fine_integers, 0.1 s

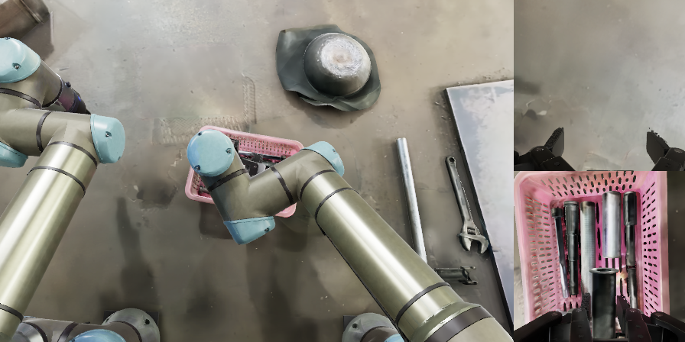R 408 60 113, 14 -3 -99, -96 23 -14, 31. L 492 389 152, 0 0 -100, 90 43 0, 88. Camera 196 -7 973, 24 0 -97, 2 -100 0
40801,5953,11262,-18913,23855,-1656,3076,49180,38857,15172,-16738,-26539,26,8752

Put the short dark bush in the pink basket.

40814,6033,9566,-18903,23869,-1661,32,49185,38836,15166,-16727,-26545,30,8751
